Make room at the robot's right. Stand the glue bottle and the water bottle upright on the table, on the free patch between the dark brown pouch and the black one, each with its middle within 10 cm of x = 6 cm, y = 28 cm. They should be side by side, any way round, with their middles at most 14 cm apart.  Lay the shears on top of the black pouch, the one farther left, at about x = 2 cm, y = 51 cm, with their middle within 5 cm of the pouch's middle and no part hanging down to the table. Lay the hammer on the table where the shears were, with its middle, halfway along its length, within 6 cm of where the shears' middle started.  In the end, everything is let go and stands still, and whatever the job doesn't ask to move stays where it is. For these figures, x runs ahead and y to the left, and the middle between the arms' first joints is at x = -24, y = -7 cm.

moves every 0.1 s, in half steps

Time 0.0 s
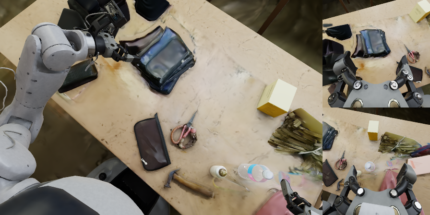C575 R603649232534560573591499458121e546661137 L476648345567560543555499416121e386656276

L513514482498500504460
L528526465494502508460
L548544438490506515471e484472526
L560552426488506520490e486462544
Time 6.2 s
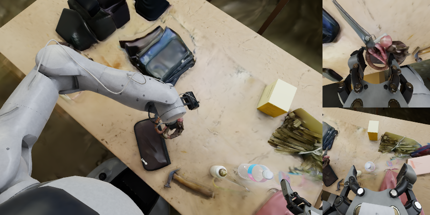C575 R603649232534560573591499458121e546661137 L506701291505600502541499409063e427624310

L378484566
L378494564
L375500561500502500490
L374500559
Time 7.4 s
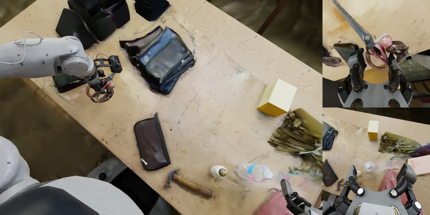C575 R603649232534560573591499458121e546661137 L433699329506600502535500406063e368601294

L371502565
L373502563
L377502559
L383502557
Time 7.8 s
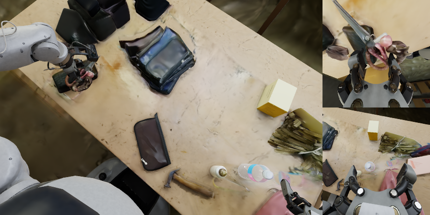C575 R603649232534560573591499458121e546661137 L409699341506600502535500406063e362597288

L398514550
L410526544
L436544528
L456558517
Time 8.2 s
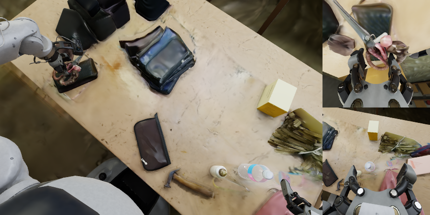C575 R603649232534560573591499458121e546661137 L394705349506600503537501407063e363597289

L480558505
L487552501
L496538498
L496528498
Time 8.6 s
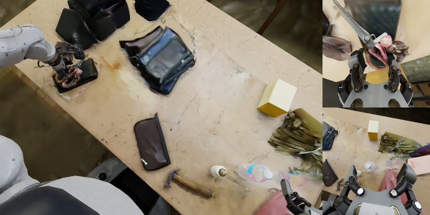C575 R603649232534560573591499458121e546661137 L392714350506600503537500407063e366601292

L499514499
L499506499
hold
hold
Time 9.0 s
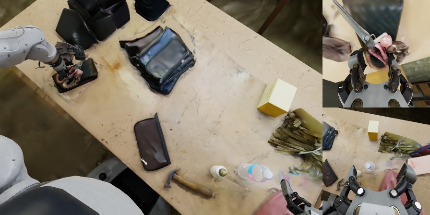C575 R603649232534560573591499458121e545661136 L392715350505600503537500407063e366601293

R480516500500498500461 L499500499500502500515
R459530498500494500461 L499500499500502500515
R429554495501490501472e446502441 L499498499499500501512
R414568494501486501491e431498428
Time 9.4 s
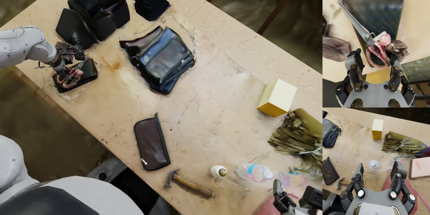C575 R593655233531558575593499463083e537662131 L392715350505600502536500407077e366601293

R396588489499482501500 L500480500
R388592490500480503500 L501462501
R391588490500482506500 L501436504503492494500
R400582490500484506500 L501422504506484489500
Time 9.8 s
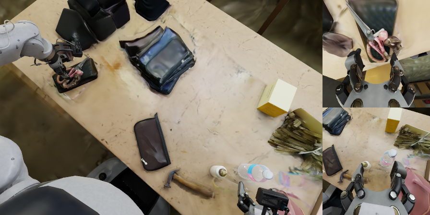C575 R574671231521557579597498476083e520662120 L392707349507600503540500408077e363598289

R412568492500486503500 L494422511509476486500
R424560492500490503500 L493428513509470483500
R441544496500492503500 L487434515510468485500
R452536496500494503500 L483436517512470486500
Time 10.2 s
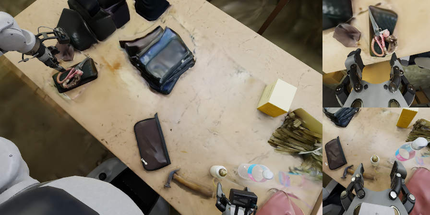C575 R561682230515557581598499483083e508660115 L390693352516598512558500419077e357592281

R473518498 L484446515510476488500
R487508498 L484454515507482490500
L493474510504492496500
L497490506e501490499
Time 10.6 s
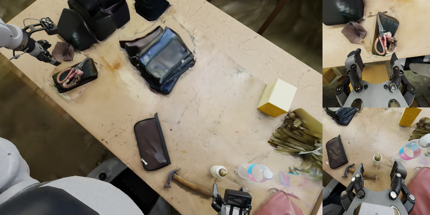C575 R558683230514557581599499483083e506659114 L387686354520596518567500425077e355590276

Le503490503
hold
hold
hold
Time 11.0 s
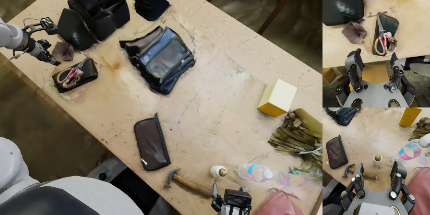C575 R558683230514557581599499483083e506659115 L387686354520596518566500425077e355589276

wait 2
R500524506
R501546513
R501570518
R502580526
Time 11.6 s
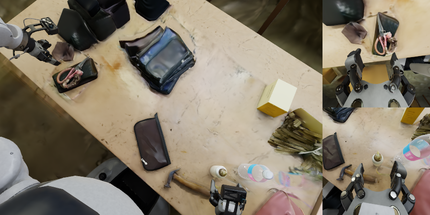C575 R559693233515557581599498483083e505661117 L387686354519596518566500425077e355589276

R502578528
R504570530
R505552531
R505542531
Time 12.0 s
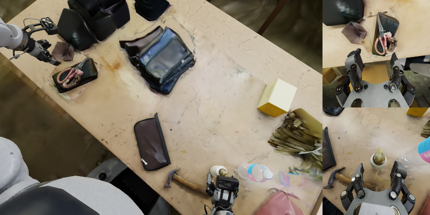C575 R559706238514557581599499484083e507665122 L387686354519596518566500425077e355589276

R508528528
R506520524
R505508514
R503502506
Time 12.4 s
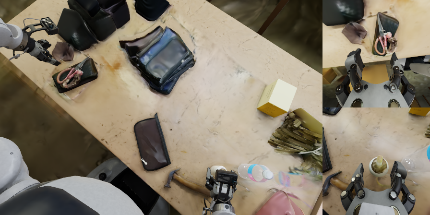C575 R560709242514557581599499484083e508667125 L387686354519596518566500425077e355589276

hold
hold
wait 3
R500500500500500500460
R500500500500500500460
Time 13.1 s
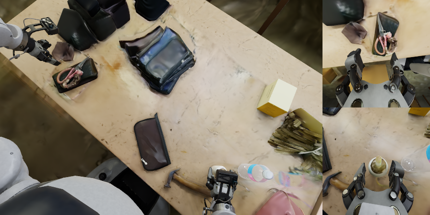C575 R560709242514557581599499483061e508667125 L387686354519596518566500425077e355589276

R500500500500500500461
R500500500500500500480
R500500500500500500482
R500500500500500500482
R500500500500500500482
R500486500
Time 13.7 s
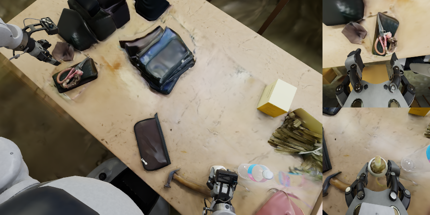C575 R560709242514558581599499483051e508667125 L387686354519596518566500425077e355589276

R500472500
R501448501
R503436500
R503436500
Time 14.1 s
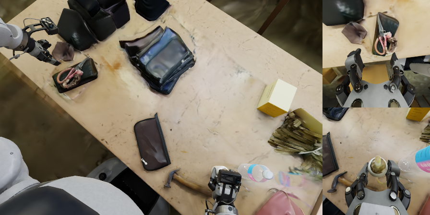C575 R560700242514558580599500483051e509667125 L387686354519596518566500425077e355589276

R503442500
R503466500
R504484502
R503496500
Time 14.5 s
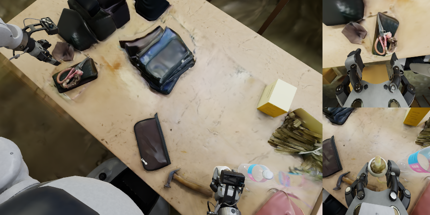C575 R560694242514557581599499483051e510667125 L387686354519596518566500425077e355589276

R503496500
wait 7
R477494511500496500490
R454490524500490500490
R421486545501482501490
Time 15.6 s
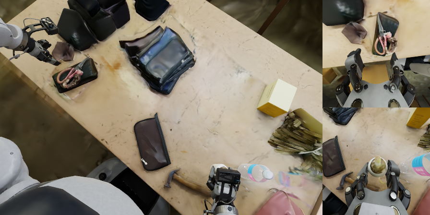C575 R554693245511558581599499488051e510667126 L387686354519596518566500425077e355589276

R402484557501476501490
R385484571501468501490
R378488578501464501490
R374492582501462501490
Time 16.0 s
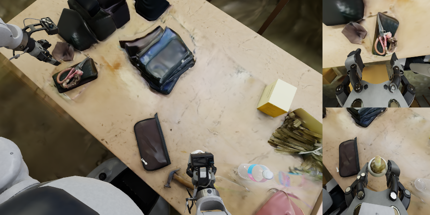C575 R532691258492558581600500510051e513671134 L387686354519596518566500425077e355589276

R374496582501460501490
R374496582503460500490
R375498580501460499490
R371496576500458500490
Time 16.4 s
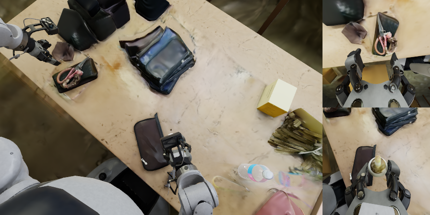C575 R507691274470558576593500537051e516675151 L387686354519596518566500425077e355589276

R369494575501458501490
R370494572501460501490
R367496569501462501490
R364494566501464501490
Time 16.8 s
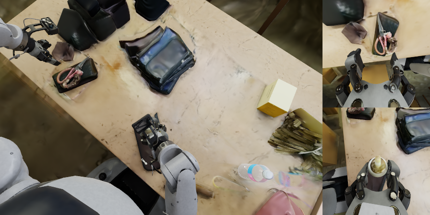C575 R482691287450558565579500561051e515676170 L387686354519596518566500425077e355589276

R361494563501466501490
R366494559501472499490
R370494555501476499490
R384508547501486501490
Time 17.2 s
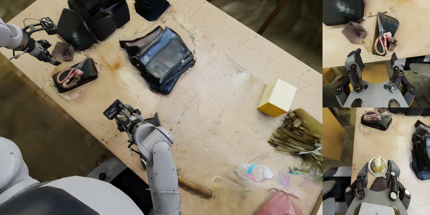C575 R457691298440558556568499574051e509672187 L387686354520596518566500425077e355589276

R400524543
R429550527e491484534
R449562516e505488526
R480566505
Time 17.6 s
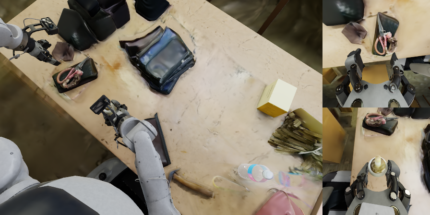C575 R444701304439557555567500574051e506670194 L387686354520596518566500425077e355589276

R492560500
R494540500
R496530498
R496514498
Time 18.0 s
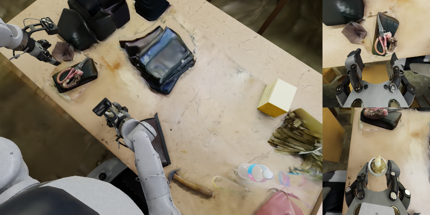C575 R444708304439557555567500574051e507669194 L387686354520596518566500425077e355589276

R496504498e510498504
R496500498e510498504
hold
hold
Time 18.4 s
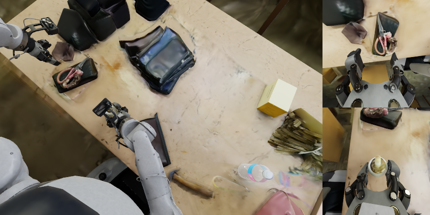C575 R444709304439557555567500574051e508669195 L387686354520596518566500425077e355589276

hold
hold
R497500500500500500540
R499500499500500500540
R501498499500500500540
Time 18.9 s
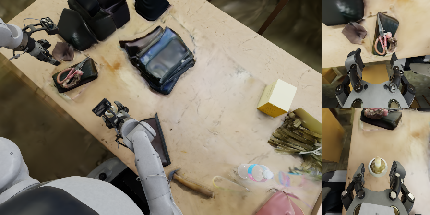C575 R443708304439557555567499575083e508669194 L387686354520596518566500425077e355589276

R503500497500500500525
R514490486499500499512
R528480474e533510480
R549460462e546516462
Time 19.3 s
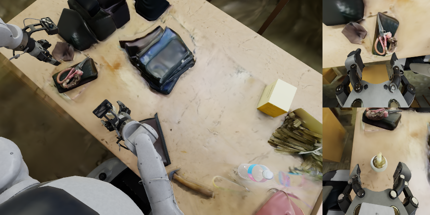C575 R446704300439557554566500575101e511671191 L387686354520596518566500425077e355589276

R566454448
R589450437500504500500
R605456428500508500500
R622472425501520499500
